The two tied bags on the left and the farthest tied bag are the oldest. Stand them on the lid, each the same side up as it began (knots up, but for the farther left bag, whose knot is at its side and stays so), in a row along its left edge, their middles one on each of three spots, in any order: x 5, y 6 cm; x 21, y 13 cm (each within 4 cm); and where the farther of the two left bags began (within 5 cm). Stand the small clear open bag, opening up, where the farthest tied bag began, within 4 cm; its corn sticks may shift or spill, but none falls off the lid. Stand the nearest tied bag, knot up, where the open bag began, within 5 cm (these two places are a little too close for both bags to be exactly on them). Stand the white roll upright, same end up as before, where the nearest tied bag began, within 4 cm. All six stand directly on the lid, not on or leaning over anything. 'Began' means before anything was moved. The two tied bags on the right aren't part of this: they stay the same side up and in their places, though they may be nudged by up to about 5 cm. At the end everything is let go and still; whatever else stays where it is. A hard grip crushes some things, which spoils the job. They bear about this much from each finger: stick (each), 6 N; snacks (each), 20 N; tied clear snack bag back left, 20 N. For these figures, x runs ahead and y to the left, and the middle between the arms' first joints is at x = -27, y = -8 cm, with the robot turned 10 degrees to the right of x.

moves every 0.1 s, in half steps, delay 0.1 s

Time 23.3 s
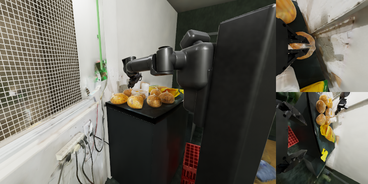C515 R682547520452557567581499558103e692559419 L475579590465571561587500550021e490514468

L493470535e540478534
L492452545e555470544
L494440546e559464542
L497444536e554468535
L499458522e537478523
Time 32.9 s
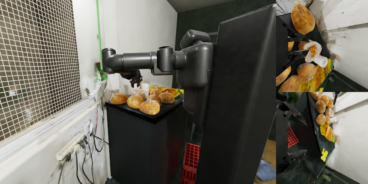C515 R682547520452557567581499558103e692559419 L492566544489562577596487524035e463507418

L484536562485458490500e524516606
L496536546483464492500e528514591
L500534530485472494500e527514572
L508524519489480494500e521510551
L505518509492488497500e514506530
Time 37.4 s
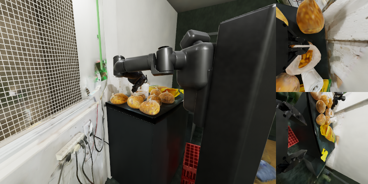C515 R682547520452557567581499558103e692559419 L488583557468575559579486560008e471515444

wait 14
L488490500e497496496
L462470497500496500500e490488485
L450460497500492500500e490486483
L467464506504494501500e493490489
L490474511
L499484510
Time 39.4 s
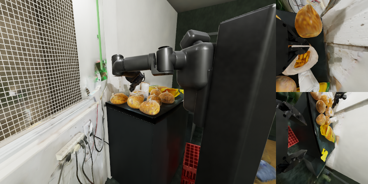C515 R682547520452557567581499558103e692559419 L481581555467576556577487563006e470513441

L499484508
L499484508
L501488508
L501492506
L502496502
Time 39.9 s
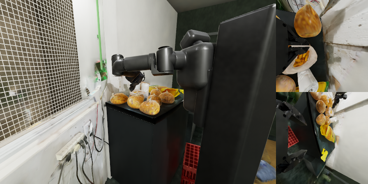C515 R682547520452557567581499558103e692559419 L481579556467575557577487563006e470513441

hold
hold
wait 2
L500500500500500500528
L500500500500500500528
L500500500500500500522
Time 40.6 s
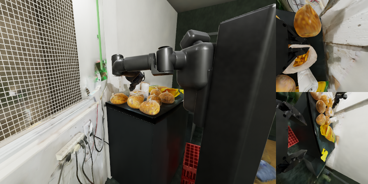C515 R682547520452557567581499558103e692559419 L481579556467575557577486562019e470513441

L500500500500500500508
hold
hold
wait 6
L504510499500508500500e497502494
L511532493500520500500e492504481
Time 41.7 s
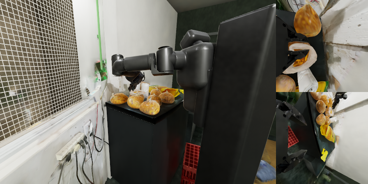C515 R682547520452557567581499558103e692559419 L482579556468575558578486561033e470513441

L506544485498522500500e491504477
L498534482496510499500e494502485
L495514489
L499504496
L498504498
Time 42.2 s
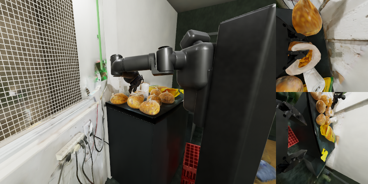C515 R682547520452557567581499558103e692559419 L483584555474575561584486553033e468513439

L498504498
L498504498
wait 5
L500502498
L500504498
L500504498
L500504498502500500495
L500502500502500500495
L500502498500500500490
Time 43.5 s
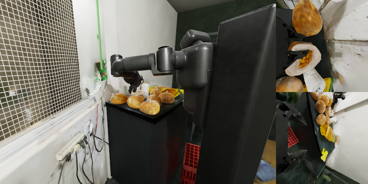C515 R682547520452557567581499558103e692559419 L483585555474575561584486553031e468514438

L500500500500500500490
L500500500500502500490
L500500500500500500490
L498500500500500500490
L500500500500500500491
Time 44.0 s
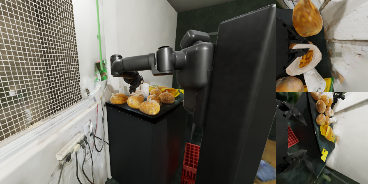C515 R682547520452557567581499558103e692559419 L483585554474575561584486553017e468514438

L500500500500500500493
L500500500500500500495
hold
hold
L500500500500500500505
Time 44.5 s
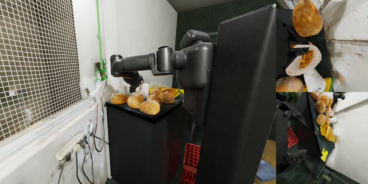C515 R682547520452557567581499558103e692559419 L483585554474575561584486553012e468514438

hold
hold
hold
L485478518500496500500e504492513
L463438550500486500500e513478538
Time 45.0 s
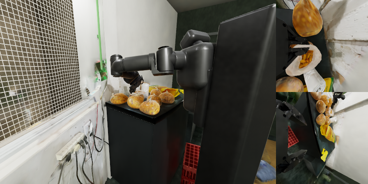C515 R682547520452557567581499558103e692559419 L483585555474575561584486553012e469513439

L457416563502484500500e516472545
L482434546506492501500e510480528
L498474518
L504498503
hold
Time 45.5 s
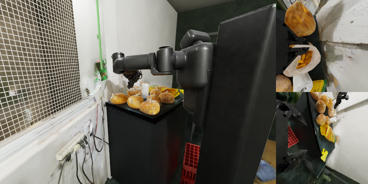C515 R682547520452557567581499558103e692559419 L477574562469575559579486559011e471510444

L502496502
L502498502
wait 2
L497502506e503500504
L487510520500496500500e510502519
L473520537498492500500e521506537
L467528550498488500500e531508553
L462534556498486500500e540512560
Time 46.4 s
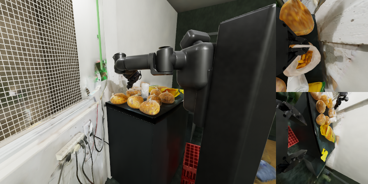C515 R682547520452557567581499558103e692559419 L473577568467575557577486563011e474510449

L462534556498486500500e546512563
L465530552500486500500e547512559
L470524542500488500500e546512550
L478518531500490502500e537510539
L487512519500494502500e525506524
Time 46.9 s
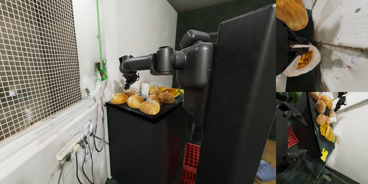C515 R682547520452557567581499558103e692559419 L464583580460575553569486571011e483513462

L497506508e511502510
L498504500
hold
hold
hold
L498502500500500500524
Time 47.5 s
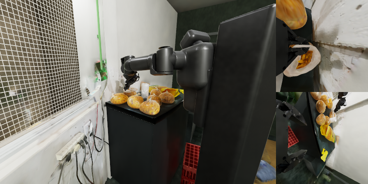C515 R682547520452557567581499558103e692559419 L463584582459575552568486572011e486513465

L500500500500500500524
L500488500500500500519
L500478500500500500507
L498472500
L498472502502500498514
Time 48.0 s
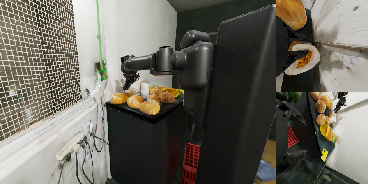C515 R682547520452557567581499558103e692559419 L463582582459575552568487572033e486512465

L500472502500500498514
L500480502500498500511
L500488502
hold
hold
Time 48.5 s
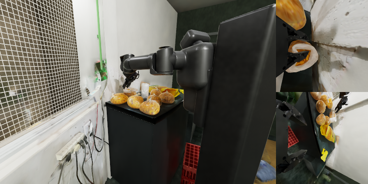C515 R682547520452557567581499558103e692559419 L463578582459575552567486573047e485511464

hold
hold
L504498501500502500500e498498498
L516496498500506500500e495496495
L535494495498512500500e487492488
L552492487496518499500e484488486
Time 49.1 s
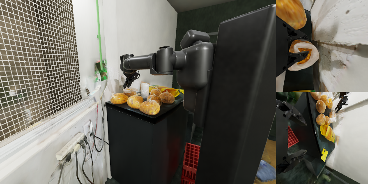C515 R682547520452557567581499558103e692559419 L466577582461575553569486571047e484510464

L567488481494522499500e481484479
L581486470494526501500e477480477
L592486460494530501500e474478470
L600488447492534501500e472478466
L601486435490536501500e472478464
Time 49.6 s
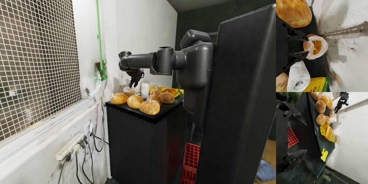C515 R682547520452557567581499558103e692559419 L486575574473578556584490554047e479506458

L605486421490536503500e473478462
L605488409492538503500e471478458
L606490399492540503500e474480456
L597492392492538503500e476482456
L592492387492536503500e477484457
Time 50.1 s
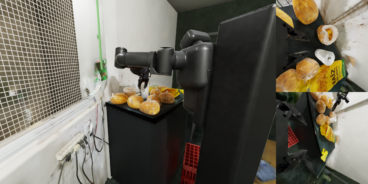C515 R682547520452557567581499558103e692559419 L514572552491583555597495523047e472501449

L584492384494534503500e479486459
L575492389494532503500e483488461
L562496395493528505500e486490466
L550496410496524503500e488492470
L541496423498520502500e490494472
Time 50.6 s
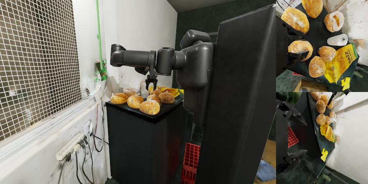C515 R682547520452557567581499558103e692559419 L533571525503586551600499495047e468498440

L528496443498516502500e493496479
L517500466498510502500e495498489
L506500487e499500496
hold
hold
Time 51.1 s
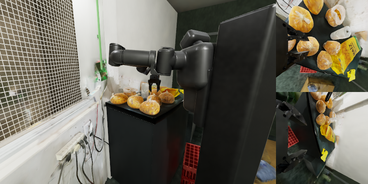C515 R682547520452557567581499558103e692559419 L539571515507587549599500486047e467498437

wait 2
L502518514e504506513
L507556539e513518538
L509570541e518522547
L508548513e510514528
L504518501
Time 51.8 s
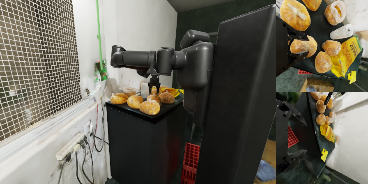C515 R682547520452557567581499558103e692559419 L539579521507586550599500486047e469500441

L502504500
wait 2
L500502500500500500495
L500502500500500500495
L500502500500500500489
L500502500500500500489
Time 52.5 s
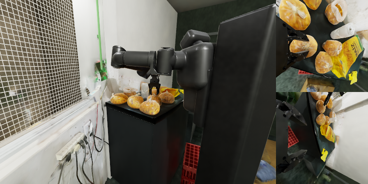C515 R682547520452557567581499558103e692559419 L540580521507587549599500486044e469500442

L500500500500500500489
L500500500500500500489
L500500500500500500489
L500500500500500500489
L500500500500500500489
